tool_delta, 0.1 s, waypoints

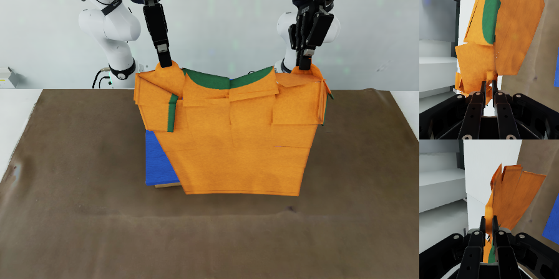R -76 334 412, 23 69 -69, -10 72 69, 11. L 197 358 439, -6 72 -69, -13 68 72, 12. Camera 884, 2 82 57, 100 -2 0

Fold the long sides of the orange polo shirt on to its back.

R503481526498497502489 L500478511500502503488
